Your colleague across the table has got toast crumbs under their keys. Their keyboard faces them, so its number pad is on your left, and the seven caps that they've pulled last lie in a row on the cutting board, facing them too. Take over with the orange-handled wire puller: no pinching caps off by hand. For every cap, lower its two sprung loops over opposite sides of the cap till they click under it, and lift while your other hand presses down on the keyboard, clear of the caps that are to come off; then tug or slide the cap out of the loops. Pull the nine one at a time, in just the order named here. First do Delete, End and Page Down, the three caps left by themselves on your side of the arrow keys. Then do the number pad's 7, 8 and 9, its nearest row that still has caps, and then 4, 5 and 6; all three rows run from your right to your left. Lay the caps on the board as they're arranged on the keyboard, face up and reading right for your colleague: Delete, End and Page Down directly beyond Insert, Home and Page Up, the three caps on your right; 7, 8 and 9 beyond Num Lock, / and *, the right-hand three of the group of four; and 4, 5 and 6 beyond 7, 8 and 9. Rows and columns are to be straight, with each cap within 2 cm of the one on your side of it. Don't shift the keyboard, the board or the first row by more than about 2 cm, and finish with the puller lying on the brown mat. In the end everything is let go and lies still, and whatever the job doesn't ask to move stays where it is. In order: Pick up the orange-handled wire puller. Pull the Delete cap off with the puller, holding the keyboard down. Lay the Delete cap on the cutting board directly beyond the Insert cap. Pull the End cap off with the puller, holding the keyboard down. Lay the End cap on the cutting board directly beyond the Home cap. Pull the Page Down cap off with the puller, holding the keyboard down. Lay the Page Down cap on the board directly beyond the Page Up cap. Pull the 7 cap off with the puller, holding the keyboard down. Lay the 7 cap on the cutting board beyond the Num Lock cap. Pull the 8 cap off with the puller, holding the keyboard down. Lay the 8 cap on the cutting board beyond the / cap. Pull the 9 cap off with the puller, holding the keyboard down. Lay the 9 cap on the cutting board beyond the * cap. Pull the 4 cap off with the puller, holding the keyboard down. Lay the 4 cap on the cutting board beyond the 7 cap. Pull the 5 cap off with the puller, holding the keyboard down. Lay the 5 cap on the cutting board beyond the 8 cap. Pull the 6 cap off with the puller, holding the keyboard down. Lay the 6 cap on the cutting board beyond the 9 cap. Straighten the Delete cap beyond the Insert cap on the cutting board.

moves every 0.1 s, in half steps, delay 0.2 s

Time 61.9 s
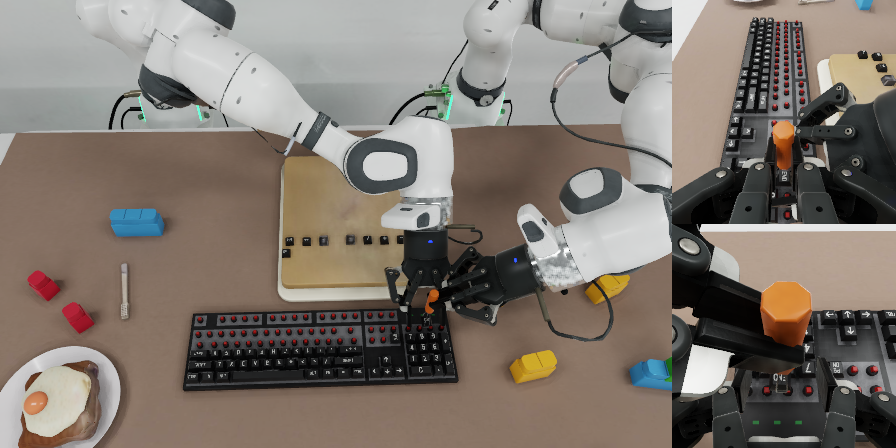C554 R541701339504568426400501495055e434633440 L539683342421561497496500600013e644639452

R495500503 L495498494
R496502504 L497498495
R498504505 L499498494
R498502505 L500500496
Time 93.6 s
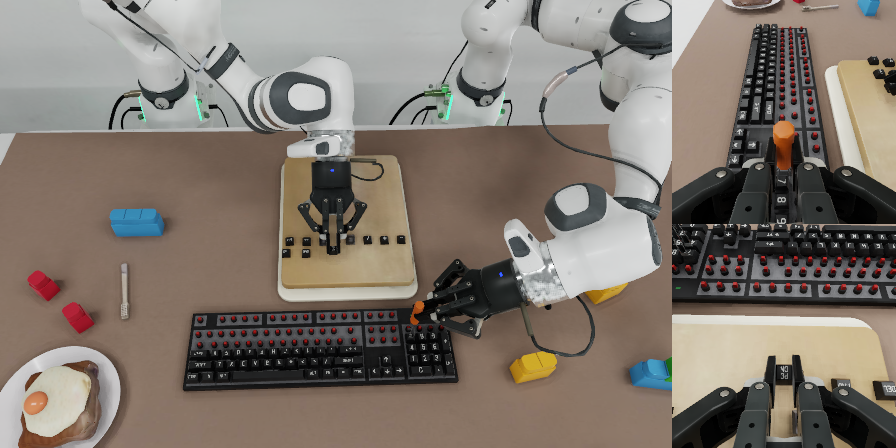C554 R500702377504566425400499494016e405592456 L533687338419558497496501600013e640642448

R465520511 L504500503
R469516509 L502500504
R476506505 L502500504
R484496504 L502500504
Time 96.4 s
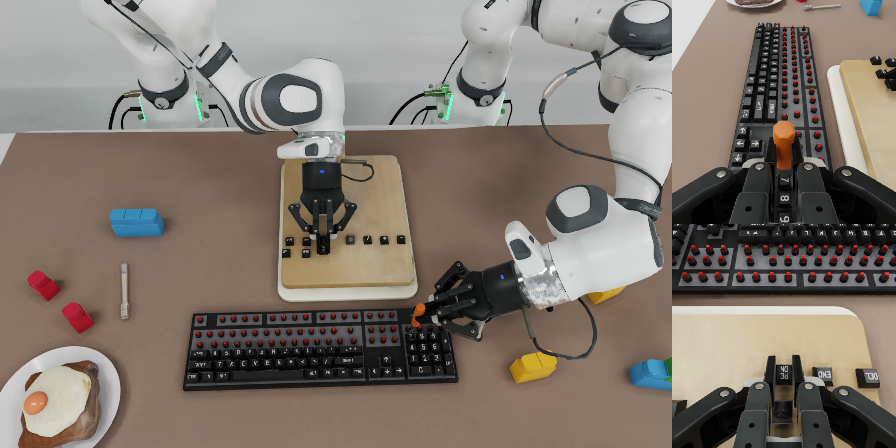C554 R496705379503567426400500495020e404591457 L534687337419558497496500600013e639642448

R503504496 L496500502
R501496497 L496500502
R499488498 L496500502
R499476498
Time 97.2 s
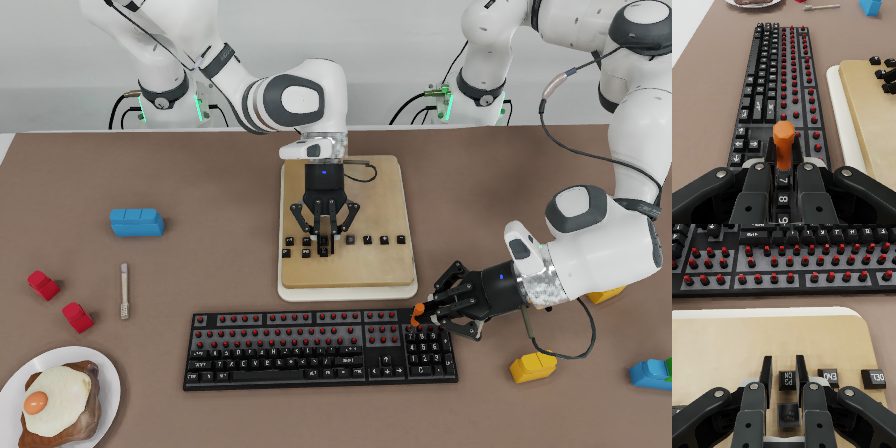C554 R498703378503568427400502497022e405591457 L534687338418558497496499600013e639642448

R512460483498496505500
R522468478498498505500
R533478472
R550488466
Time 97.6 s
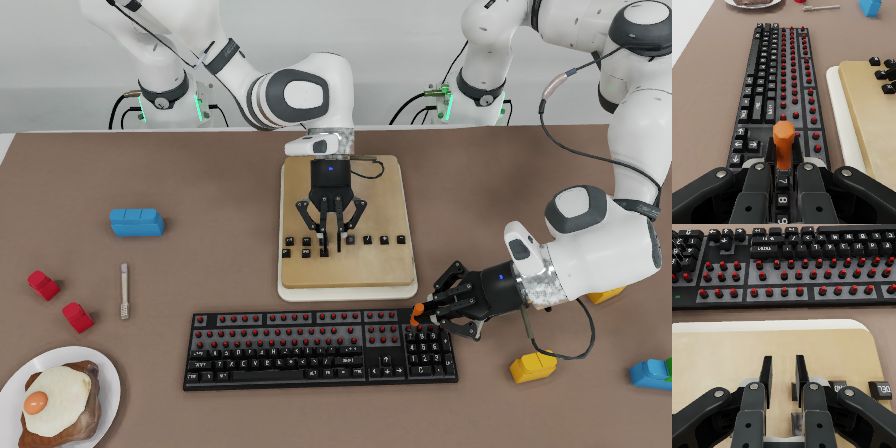C554 R500698376504568426400502497022e405591457 L533687338418558497496499600013e639643448

R563500460
R574510452
R582514445
R587514441 L500502500
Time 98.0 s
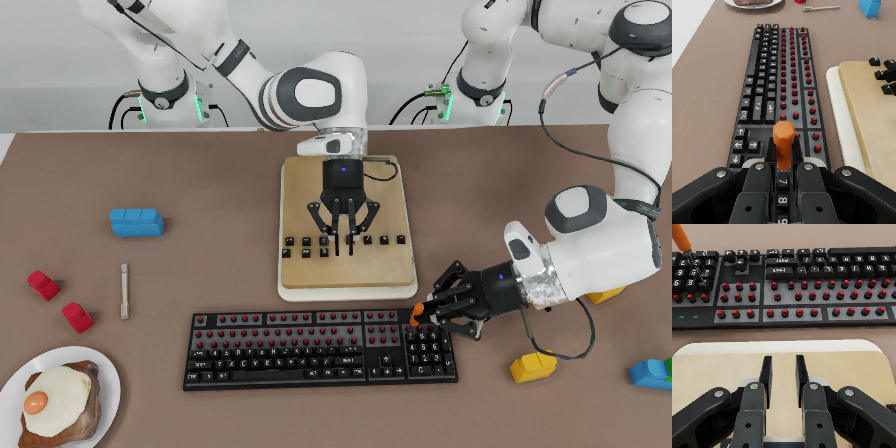C554 R508695371503566425400501497022e409595453 L533687338418558497496499600013e639643448

R589510437
R568506452
R568504452 L500504500
R569498450 L500506500
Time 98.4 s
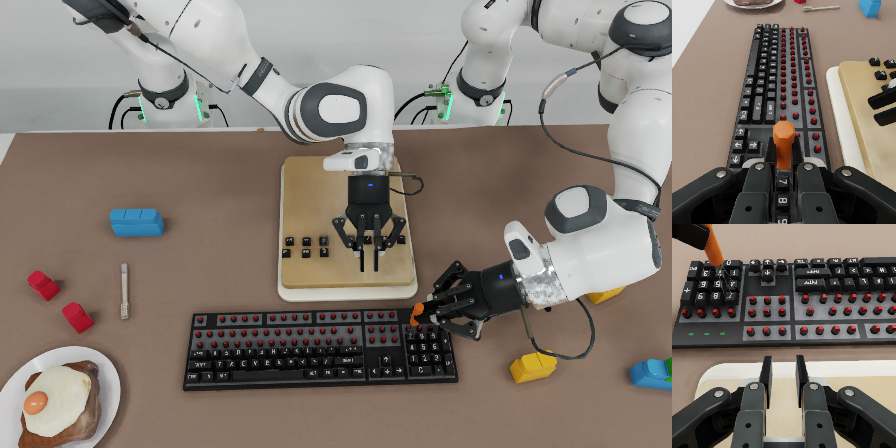C554 R520698362502567426400501497022e416605446 L533687338418557497496499600013e639643448

R575494444 L500510500
R579492443 L500512500
R576498446 L500516500
R571502451 L502518499
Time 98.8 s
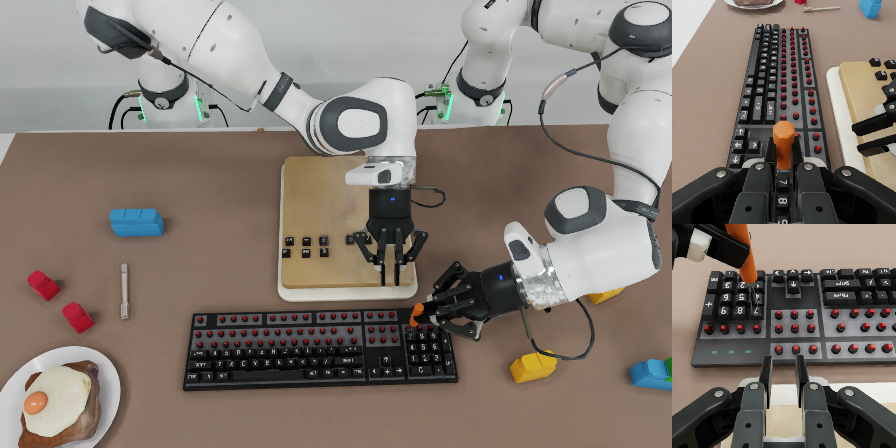C554 R528698356502567426400500497022e422613443 L533687338418557497496499600013e639643448

R561510456 L502518499
R552514461 L502518499
R540522469 L500518500
R531524473 L500518500
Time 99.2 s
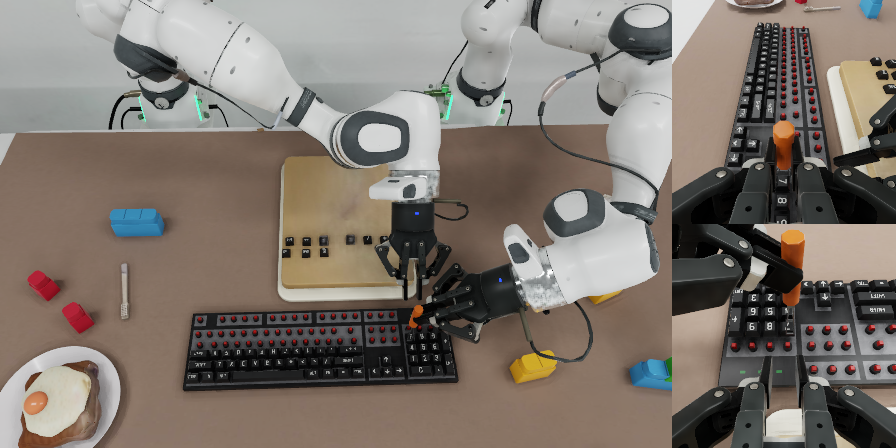C554 R537701351502568426400500497022e429622441 L533689338418557497495498600013e639644448

R521524480 L500518500
R516518483 L501520502
R512504485496494500500 L501520502
R512496485494494501500 L501522502
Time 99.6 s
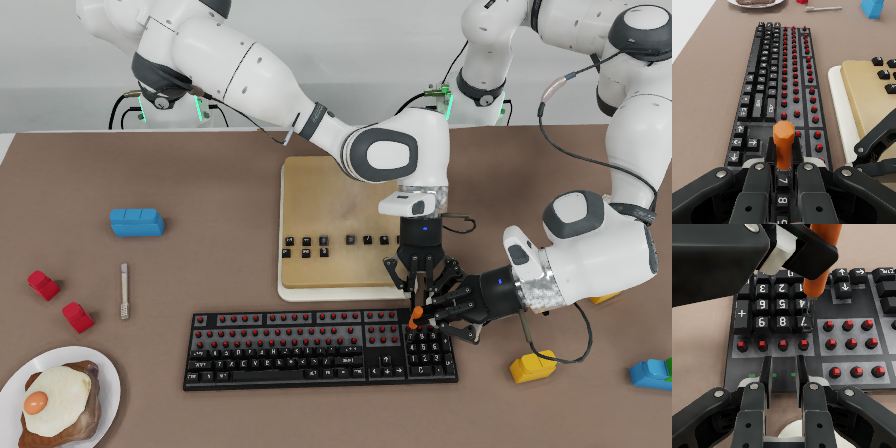C554 R540709350501569428400500498022e433629440 L533689337417556497495498600013e640645448

R513492487493494499500 L501522502
R513486487493494499500 L501522502
R514486488495494498500 L501522502496504497490
R514490488495494498500 L501522502496504497490
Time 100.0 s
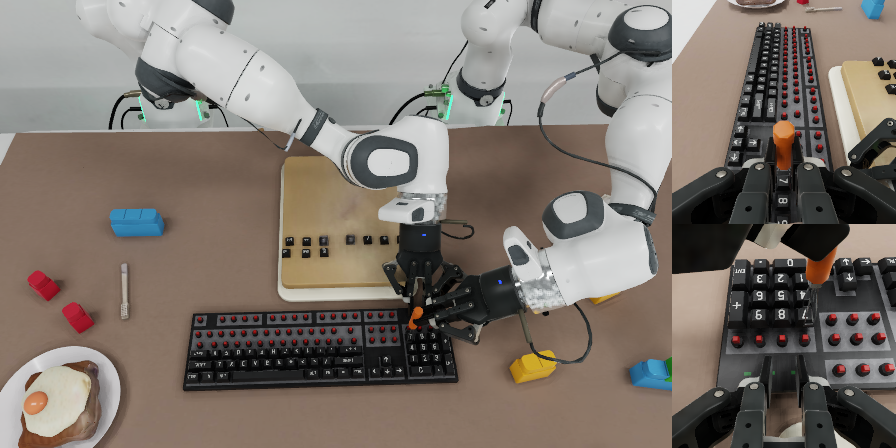C554 R539710349501569428400499498022e434631440 L533690337417556497495498600013e640645448

R514492488495494498500 L501520502
R514494488495494498500 L500512500
R514498488496496497500
R513500489496496497500
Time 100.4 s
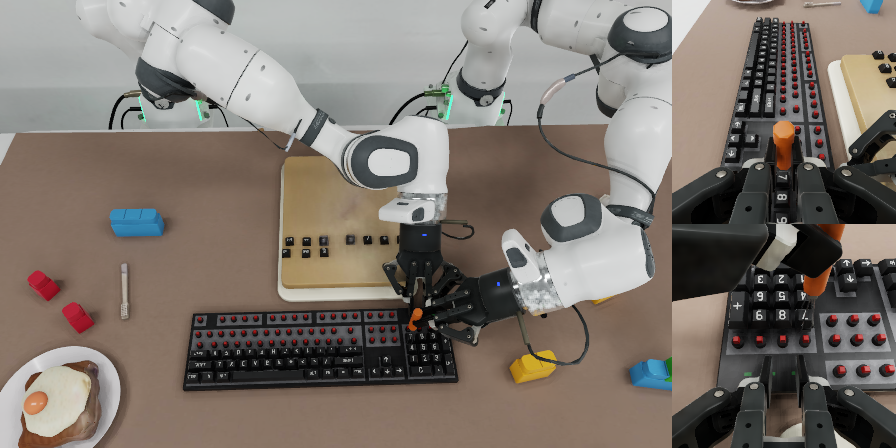C554 R539710349501569427400498498022e434631440 L533692338417556497496499600013e640645448

R513502491496496497500
R513506491496496497500
R512508492496496497500 L500500500e496488500
R512508492496496497500 Le496488500
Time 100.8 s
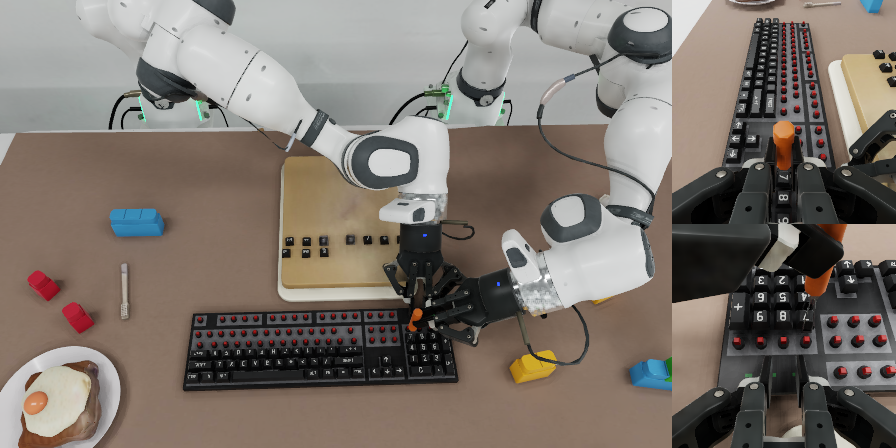C554 R540710349501568427400498498022e434631440 L533692338417556497496500600013e640645448

R512508492496496497500
R512510492
R512510492
R512510492
R512510492
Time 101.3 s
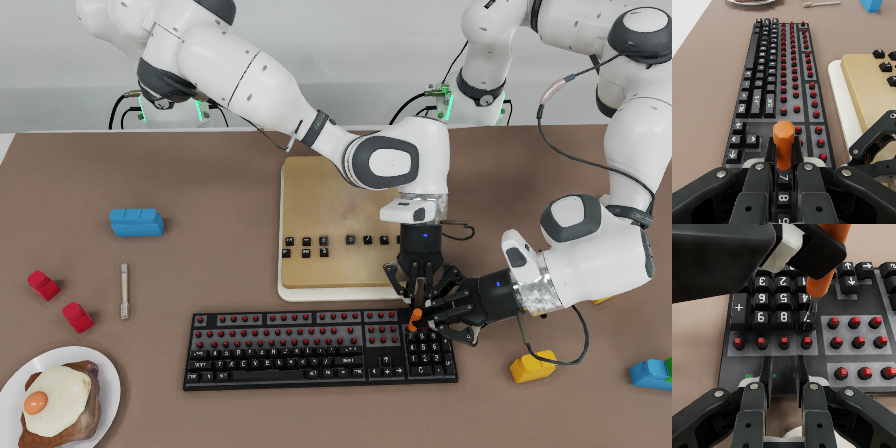C554 R540710349501568426400498497022e434631440 L533692338417556497496500600013e640645448

R510510493
R510510493
R511510495
R511510495
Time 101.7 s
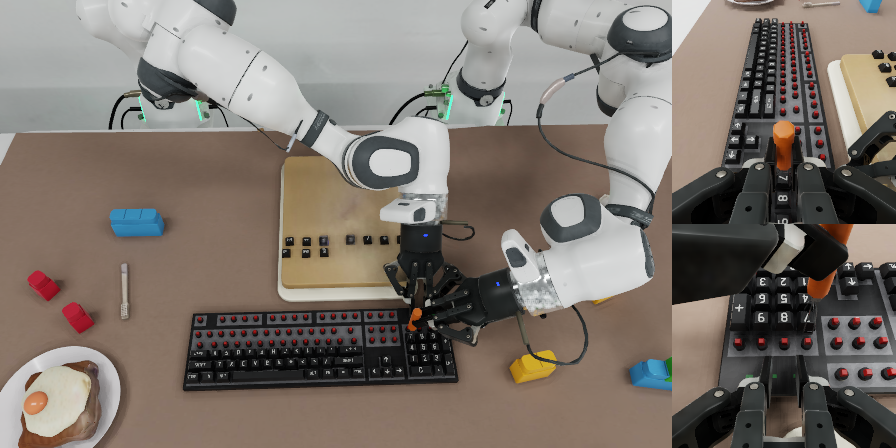C554 R540710349501568426400498497022e434631441 L533692338418557497497499600013e639644448

R510510493
R510510493
R511514495
R511518495
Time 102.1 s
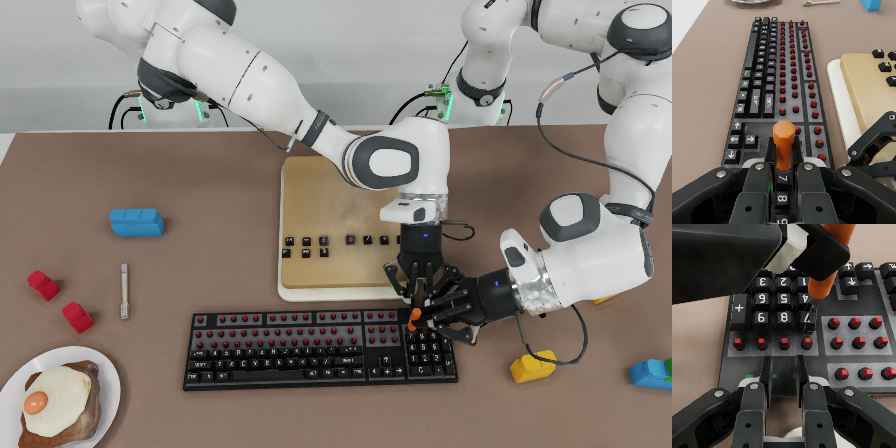C554 R540710349501567426400498497022e434631441 L533692338418557498497499600013e639644448

R510522493
R511526495
R511526495 L502494499
R511526495 L502490499
R511526495 L502480499
R509526496 L502470499
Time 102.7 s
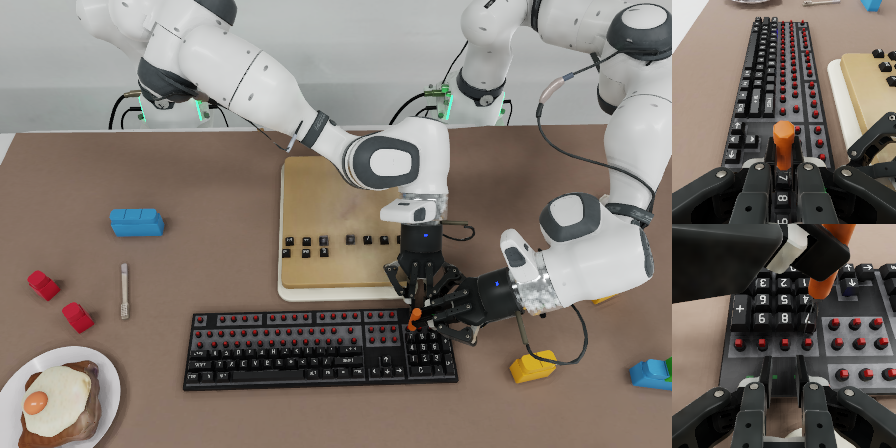C554 R540710348500567426400498497022e435631441 L533692338418557497496499600013e639643448

R509526496 L502460499
R509526496 L502450499
R509526496 L502444499
R509526496 L500440500
R509520496 L503442501
R509516496 L505452502
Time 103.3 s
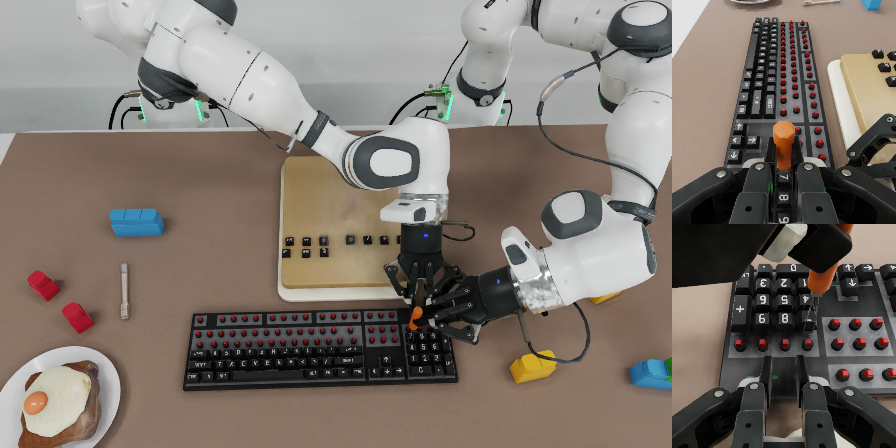C554 R540710348500567426400498497022e435631441 L534688337418558497497501600013e639642448

R509500496501496497534 L512462505
R509484496501496497534 L520468508
R509466491501496497533 L525472514
R509448487501496497521 L528472520
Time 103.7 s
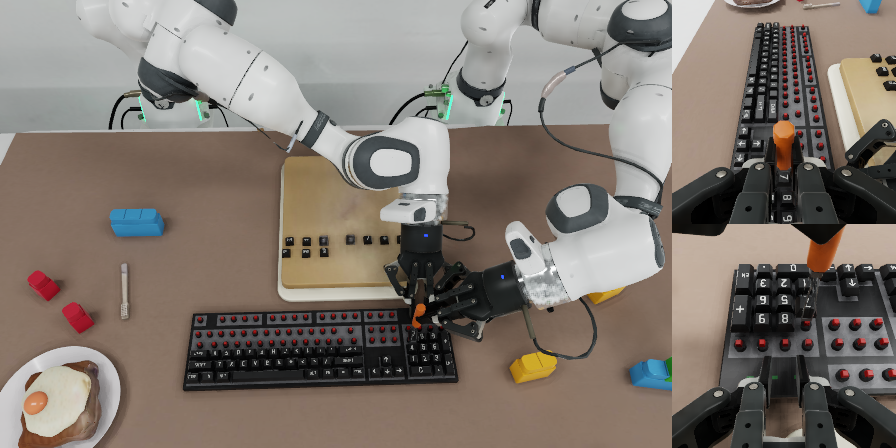C554 R540710348500567426400498497035e435631441 L535687337419558497497501600013e639640448

R508448489501496497509 L522470521
R506446481 L513470525
R503450479 L505470529
R499452476 L500470531
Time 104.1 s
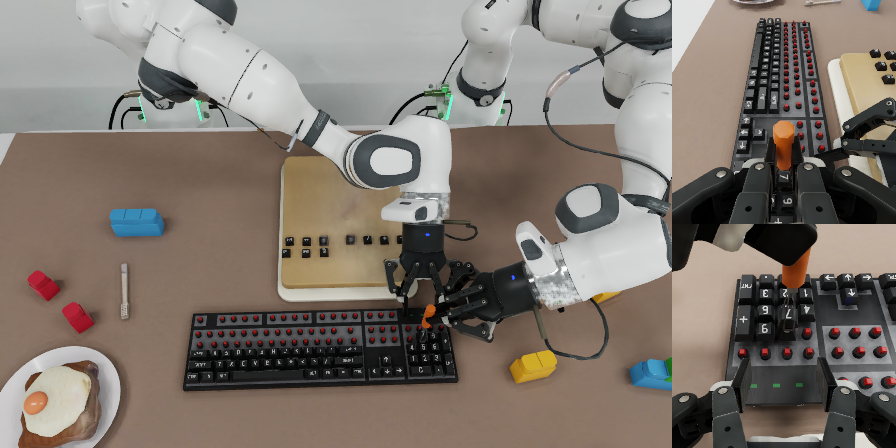C554 R541707347501567425400499498056e435631441 L539687337419559497496500600013e640640449

R500460482 L498470528
R501466484 L499470525
R503472483504496498500 L498470523
R504476482504494498500 L499470521
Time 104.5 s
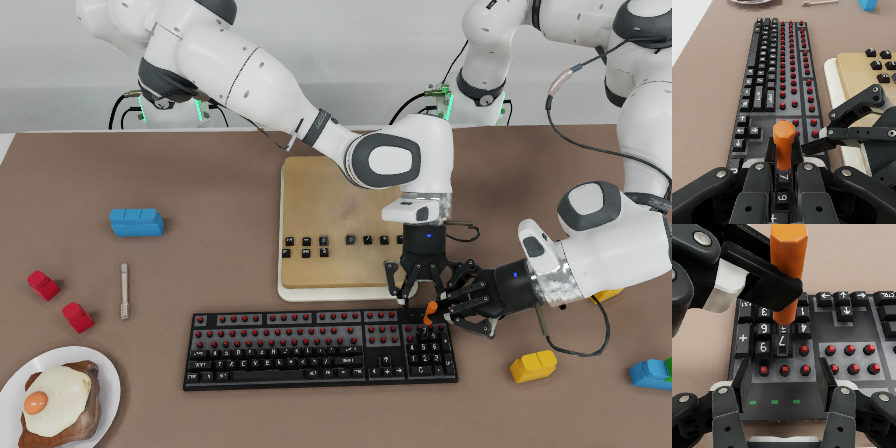C554 R540704343501566425400499498056e435631441 L539687339419558497497500600013e642640450

R504478478504494498500 L499470521
R505482484504494498500 L498470519
R507484483503494496500 L498470519
R508484485503494496500 L499474516
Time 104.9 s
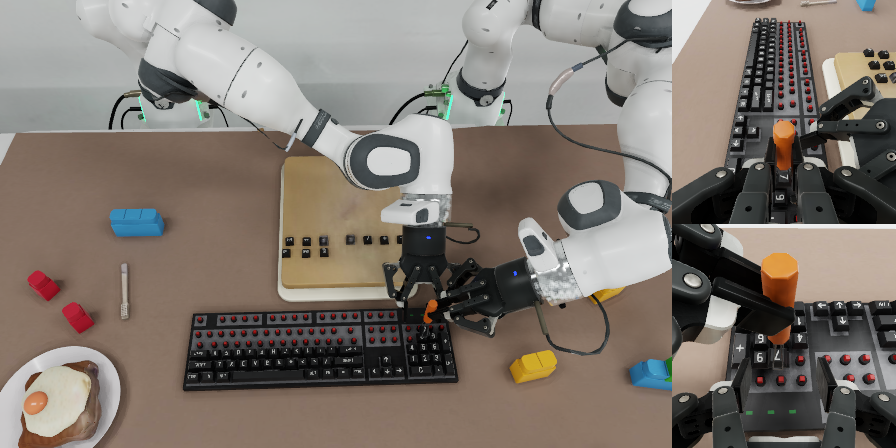C554 R539703341500566425400498498056e435632440 L539686340419558498497500600013e643640451

R510484488503494496500 L501484511
R511482490503494496500 L500494504
R513482494503494496500
R513482494503494496500 L496502496
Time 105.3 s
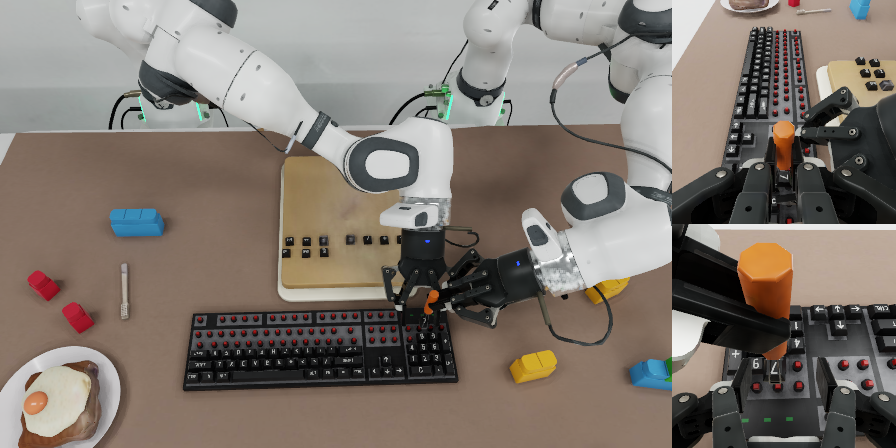C554 R538703340500566425400498499056e435632440 L539683342418557498497499600013e644639452

R513482496503494496500 L497500495
R513482496503494496500 L497500495
R512484496503494496500 L497500495
R507490496 L497502495
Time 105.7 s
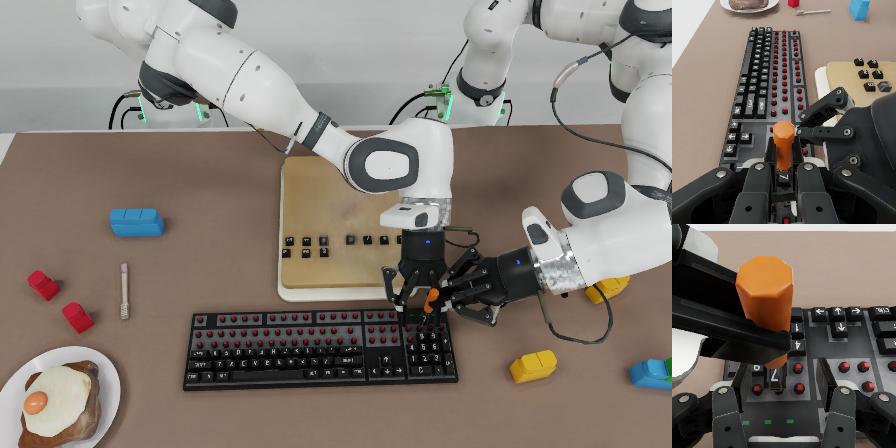C554 R540702340501567425400499497056e435633440 L539683342418557498497499600013e644639452

L498502496
L498502496
R499504503 L498502496
R500502504 L498502496
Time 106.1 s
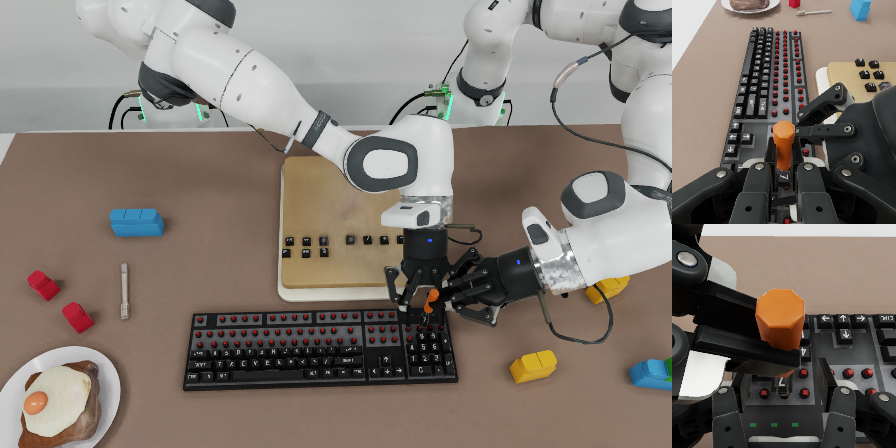C554 R540700339503567426400500496056e434633440 L539683342418557497496499600013e644639452

L500502496
L500502496
L503502496
L503502496
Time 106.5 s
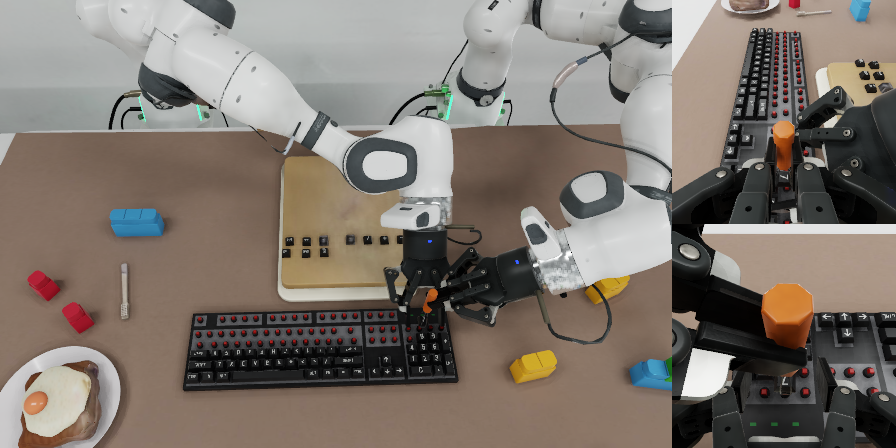C554 R540701339503567426400500496056e434633440 L539683342418557497496499600013e644639452

L503502496
L503500496
R496498502500500500460
R494498501500500500460
R494498501500500500460
R494498501500500500471
R494498501500500500486
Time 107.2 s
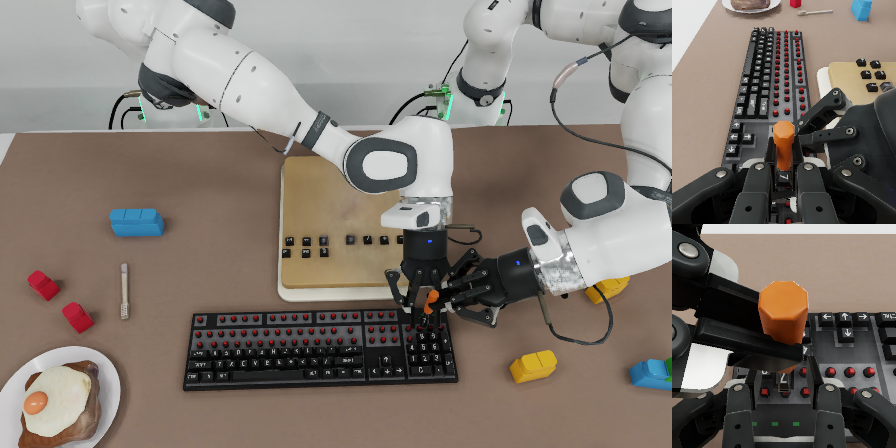C554 R540701339503567426400500496021e434633440 L539683341418557497496499600013e644639452

R495498503500500500495
R495498503500500500495 L500494500
R495496503500500500495 L501488502
R495496503 L501470502
R496496502 L501456502
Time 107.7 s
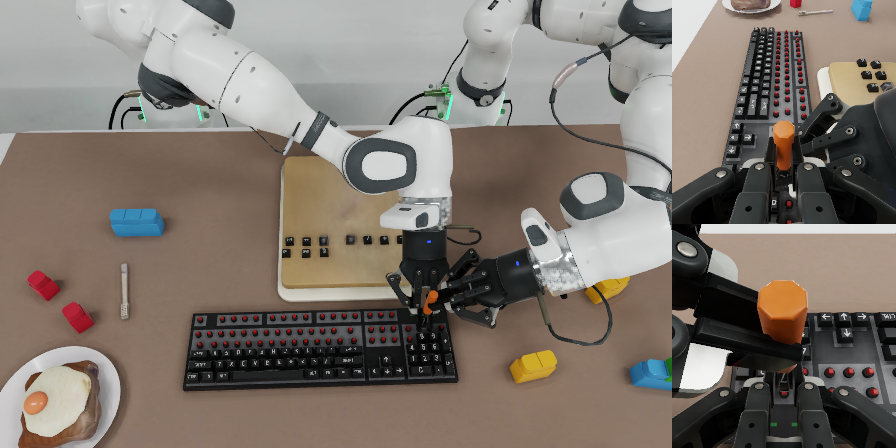C554 R540701339503568426400500496016e434632440 L539683341418557497496499600013e644639452

R496498502 L501452502
R497504504 L503450501
R497510504 L503450501
R495516503 L501448502
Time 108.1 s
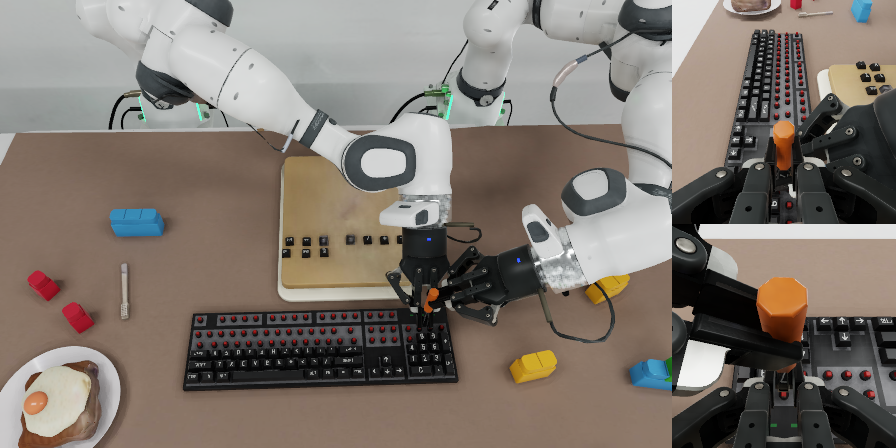C554 R540698339504567426400500495016e433631440 L539680341419558497496500600013e643638452

R494518501 L501448502
R496512497 L502454504
R503500496 L504472507
R508492494 L503478510
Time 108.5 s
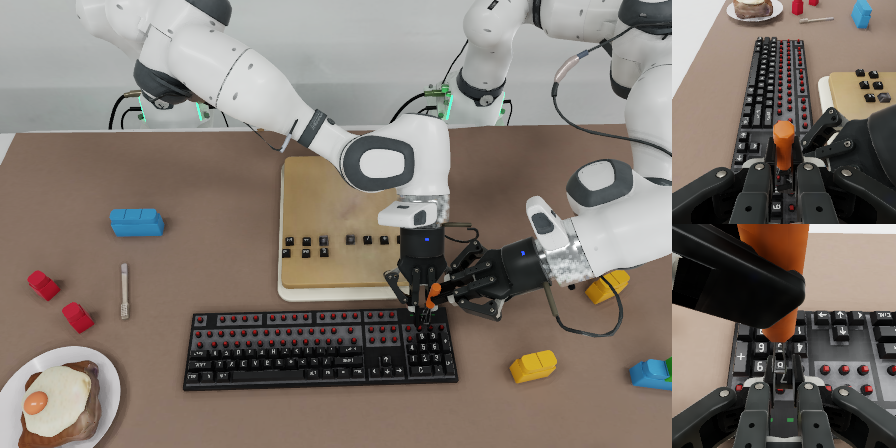C554 R539702340503568427400499495016e433631439 L538674340418557496496501600013e643636452

R508492494 L503480510
R508492494 L503482510
R508492494 L503486510
R509492496 L503490510
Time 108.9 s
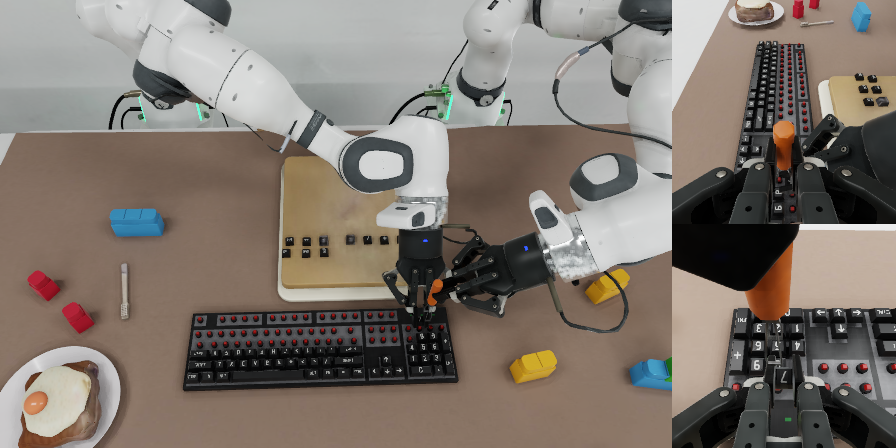C554 R538701340503568427400500496016e433631439 L538672340418557496495501600013e643635452

R507496496 L503492510
R505500497 L504494507
R502504499 L505496506
R499506498 L504496504
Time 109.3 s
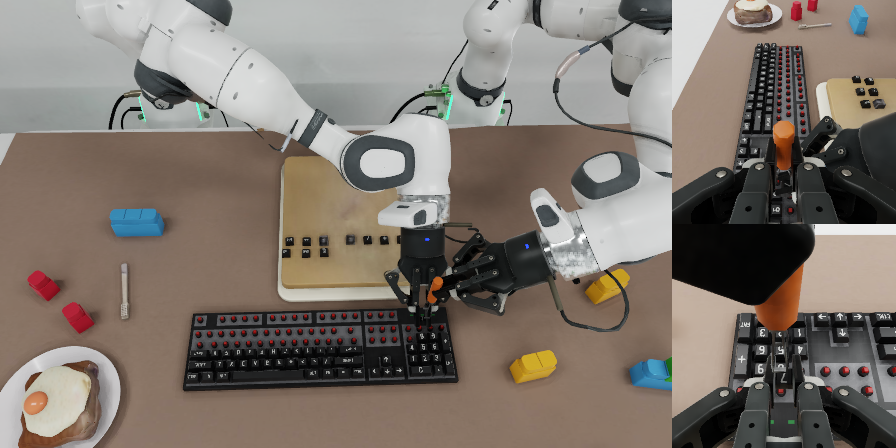C554 R539700340503567426400500496016e433631440 L538671341418557497496500600013e643635453

R499504498 L504498503
L504500503
hold
hold
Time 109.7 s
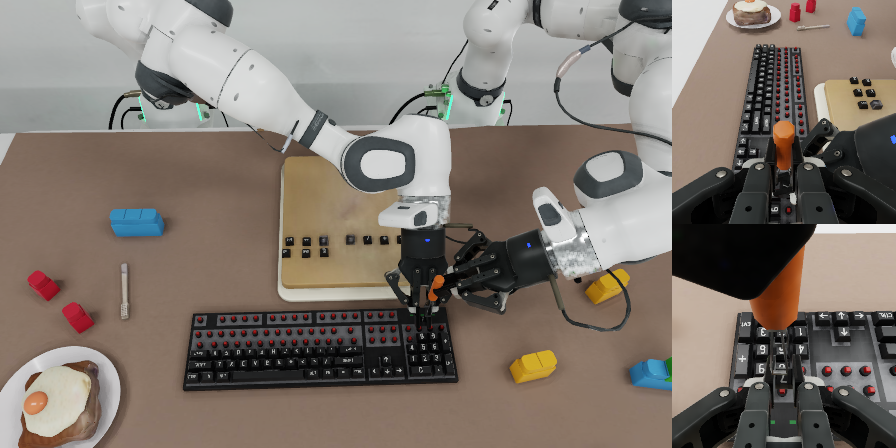C554 R539701340503568426400501496016e433632440 L539670341418557497496499600013e643634453

hold
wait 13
R499500503
R500500504
R497498513
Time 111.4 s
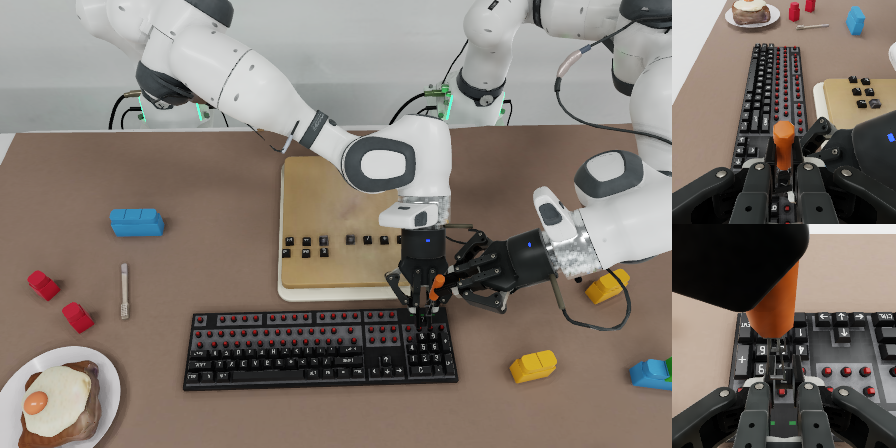C554 R540701340503568426400500496016e433632440 L539671342418557498497499600013e643634453

R495496521
R488492533
R479486547
R463478559 L499500498
R447472569 L498500496
R428472579 L499500494
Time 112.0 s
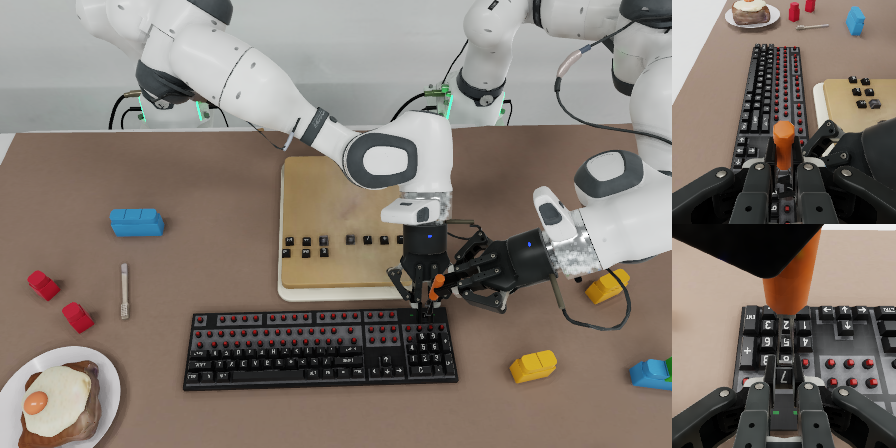C554 R540700344504568427400500495016e431628440 L539670342418557498497499600013e643634453

R415476585 L499500489
R405484592 L498502487
R398492596 L498506483
R413498577 L498506483
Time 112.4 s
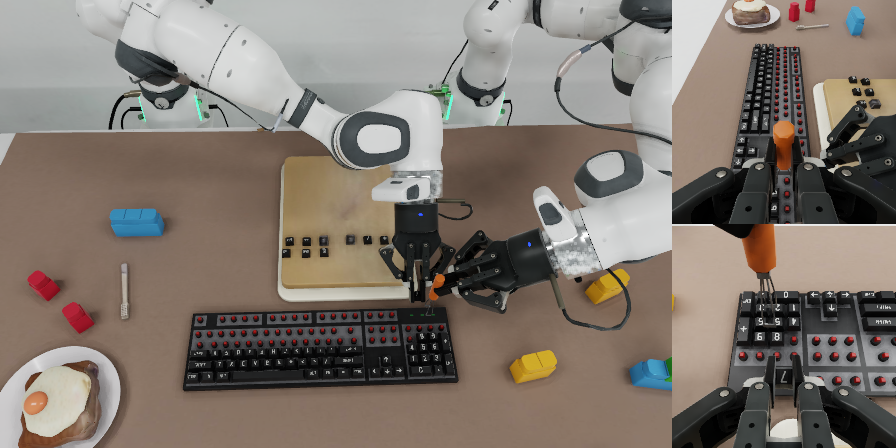C554 R535696353504568427400501495016e426619441 L539670342418557498497499600013e643634453

R411502576 L499512480499498503490
R409504577 L497518477
R424506563 L498516479
R422506564 L495522478
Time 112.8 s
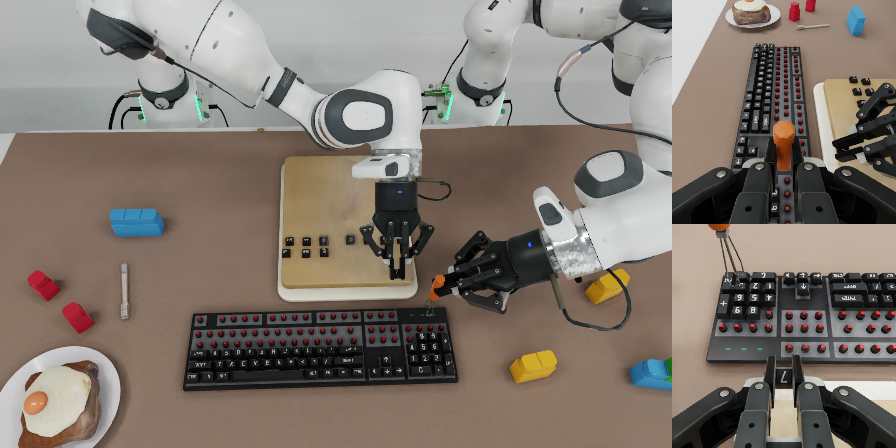C554 R526695363503567426400499495016e418608445 L539671341418557497496499600013e643635453

R419508565 L494528479
R418514568 L491536478
R415518567 L491542478
R421522557 L490544480496502506490
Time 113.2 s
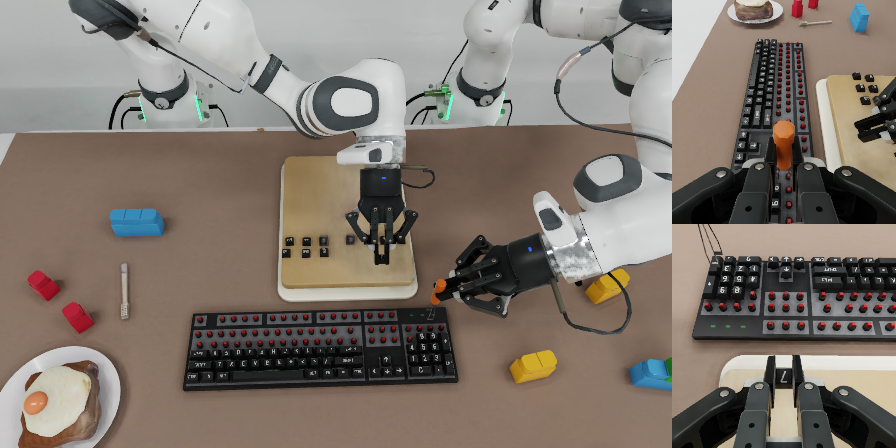C554 R521696370504567426400499494016e414603448 L540674341418558497495498600013e643635453

R429524549 L488546481496502506490
R440524537 L488544481496502506490
R451524527 L487546484496502506490
R460518518 L486542485496502506490
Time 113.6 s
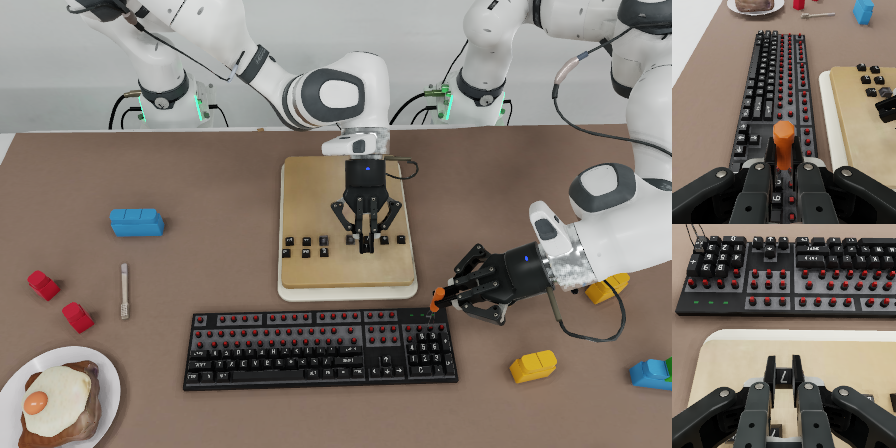C554 R515699376503567426400499495016e412598450 L540679340419558497495499600013e643636452

R465514511 L487540487496502506490
R466512508 L487534487496502506490
R468512507 L487532488497502504490
R468516507 L487526488
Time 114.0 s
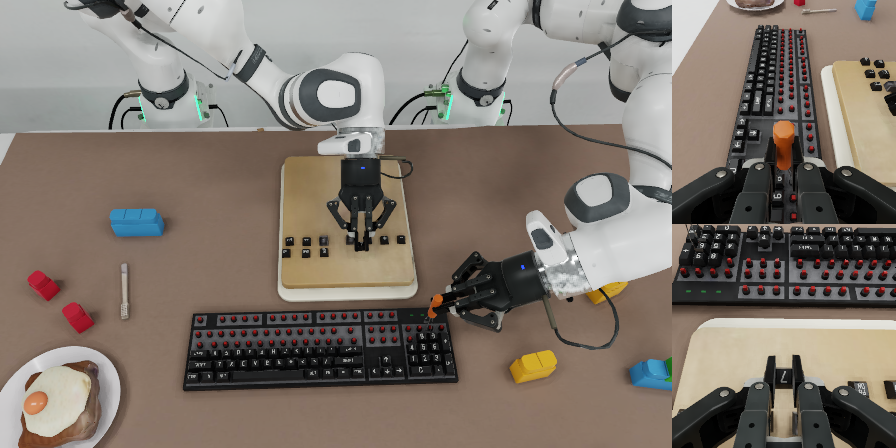C554 R513700378503567426400499494016e411598451 L540684340418557497495498600013e643639452

R469518505 L487522488
R469522505 L487518487496502504490
R469526505 L487516487496502504490
R467528505 L489516487
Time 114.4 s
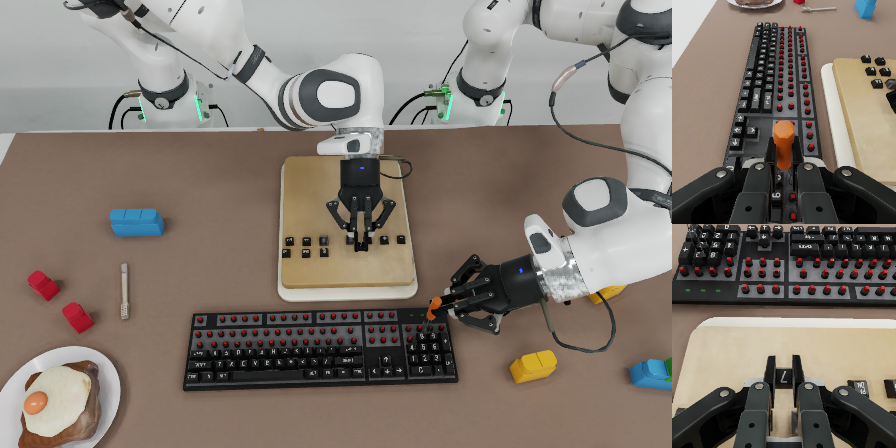C554 R513701378503567426400499494016e411598451 L540685340418557497495498600013e643640451

R468528507 L494510487
R470526506 L499504489
R471524505 L502496490
R473520505 L502494495
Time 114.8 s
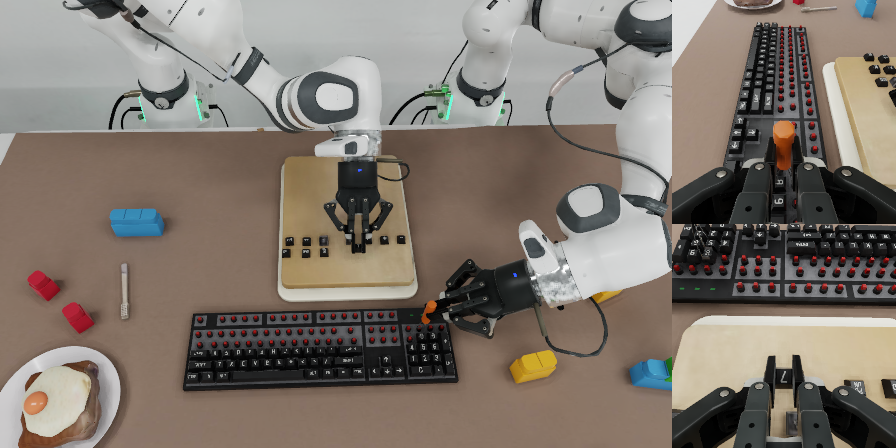C554 R512702378503566425400498495016e411598451 L538688338417555497496499600013e642642450

R474520506 L502492499
R474518506 L502494504
R474518506 L501496506
R476518505 L501500506
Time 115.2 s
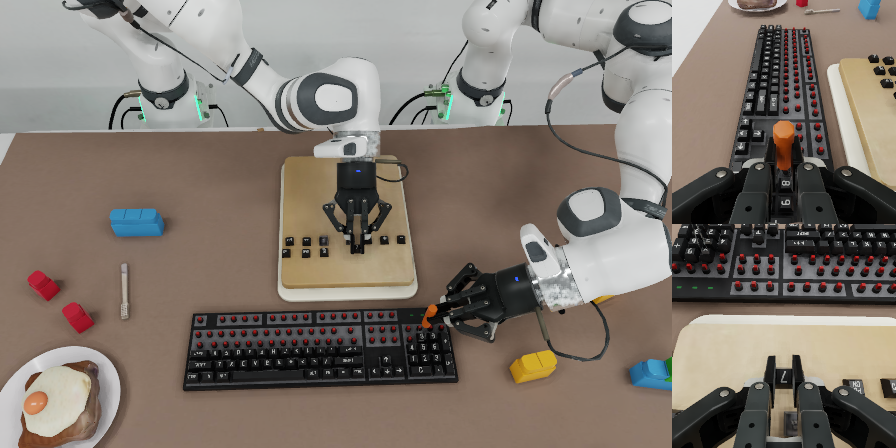C554 R512703378503566425400498495016e411598451 L538687337416555496495500600013e642643450

R476514505 L503502505
R481504503 L503502505
R487496502 L504500503
R494490501
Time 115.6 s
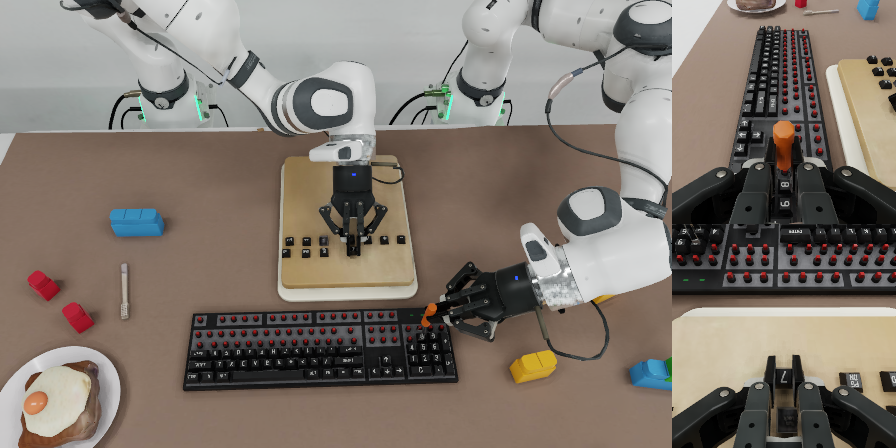C554 R509706378503568427400500496016e410598451 L538687338416555497496500600013e642643450

R498488501
R501492502
R501496502
hold
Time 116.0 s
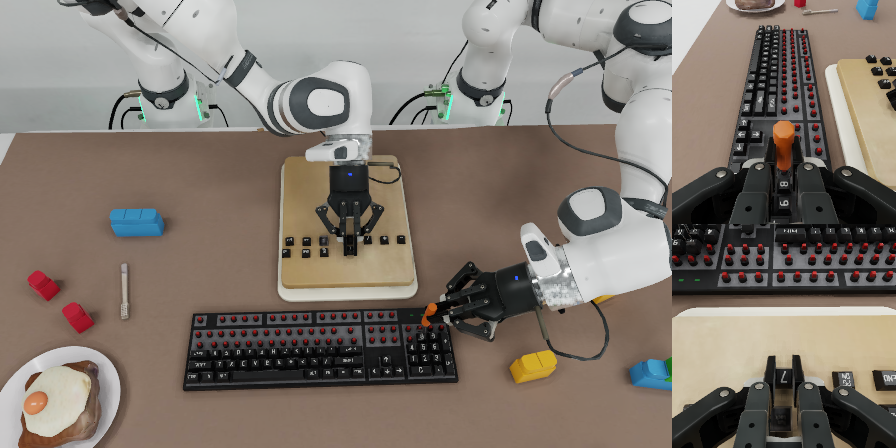C554 R508705378503567426400500496016e410597452 L538687338416555497496500600013e642643450

R503504501
R503504501
R503504501
R503504501
R503504501
R503504501
R502504499
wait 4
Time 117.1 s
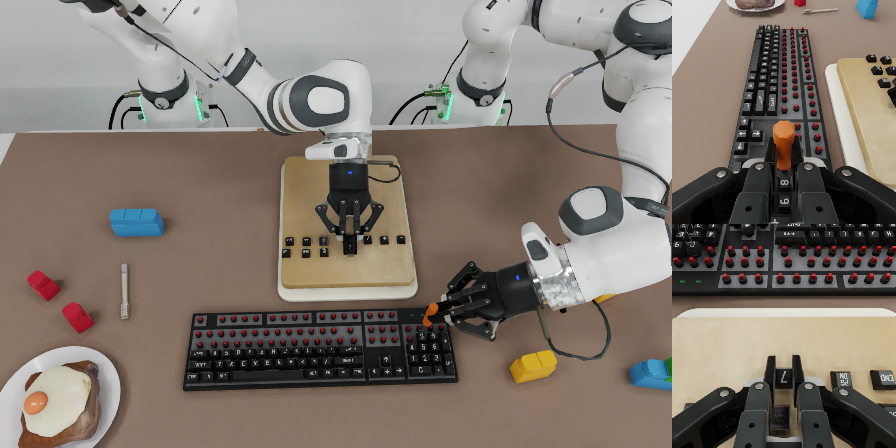C554 R508705379503567426400500495016e410596452 L539687338417555497496500600013e642643450

hold
R504504498
R504504498 L499502503
R504506498500502500514 L498502501
R504508498500502500506 L496502502501500497490
R504506498500502500506 L496502502
R504506498 L496502502
R503498496 L496502502
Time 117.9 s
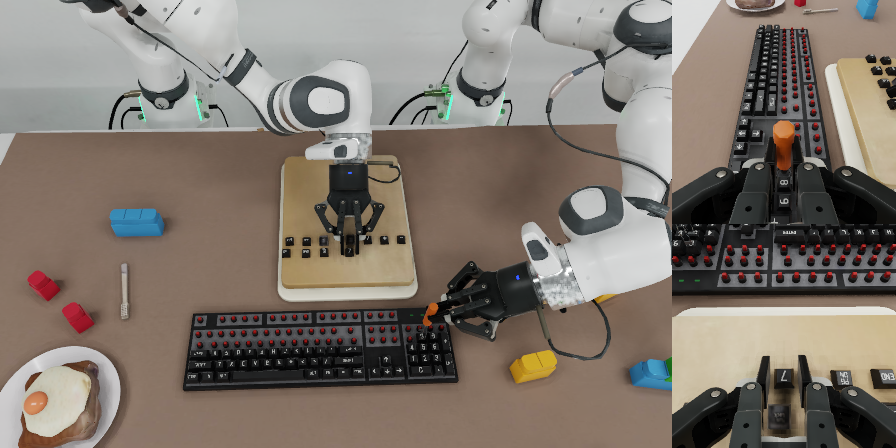C554 R508705379503567426400500496022e410596452 L539687338417555497496499600013e642643450

R503490496 L496504500
R503476496 L496504500
R503464496 L497502499
R508456494
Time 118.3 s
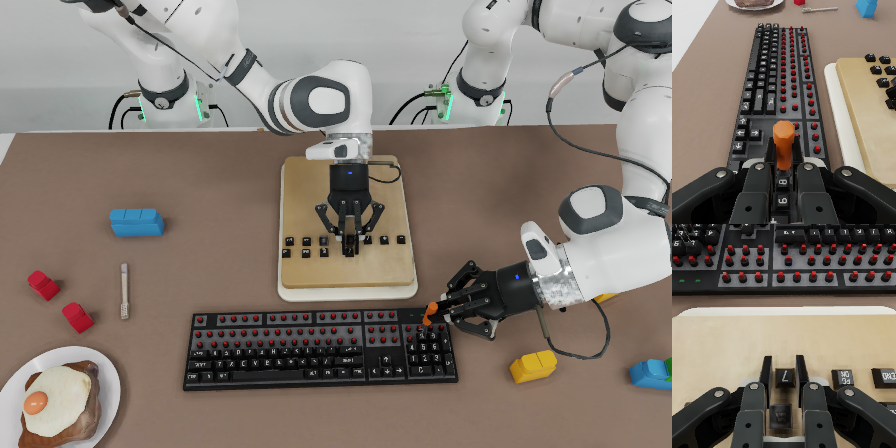C554 R509705379503567426400501496022e410596452 L539687338417556497496499600013e642642450

R508450489
R512454480
R517464471498498505500
R528474461499498507500
